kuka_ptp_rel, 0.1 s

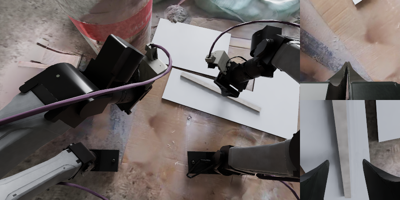R joints -13 95 59 -51 -16 -74, 276 -283 53, 12 25 -96, 87 -49 -2, 57. L joints -41 67 57 -51 4 7, 190 58 161, 33 -37 -87, -75 -66 0, 0. Camera 55 1 591, 30 3 -95, 2 -100 -2

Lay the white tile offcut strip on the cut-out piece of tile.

R: PTP_REL {A1 0.00, A2 -0.21, A3 -0.20, A4 0.21, A5 0.00, A6 0.09}
R: GRIP(55.6)
